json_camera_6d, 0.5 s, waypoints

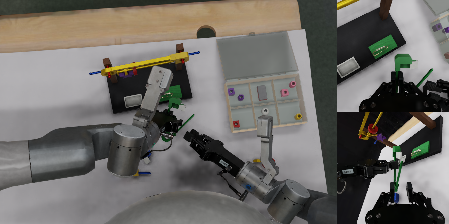R 57 58 1107, -78 -55 31, 46 -15 88, 22. L -2 7 1113, 30 -26 92, 93 29 -23, 4. Camera 1190, 0 -19 -98
{"right": {"position": [0.057, 0.058, 1.107], "rotation": [0.434, -0.822, -0.369, 0.455, -0.154, 0.877], "gripper": 0.022}, "left": {"position": [-0.002, 0.007, 1.113], "rotation": [0.205, -0.922, -0.329, 0.931, 0.287, -0.225], "gripper": 0.004}}

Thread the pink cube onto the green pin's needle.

{"right": {"position": [0.123, 0.023, 1.087], "rotation": [0.236, -0.911, -0.337, 0.704, -0.079, 0.706], "gripper": 0.022}, "left": {"position": [-0.002, 0.007, 1.113], "rotation": [0.204, -0.922, -0.329, 0.931, 0.287, -0.225], "gripper": 0.000}}
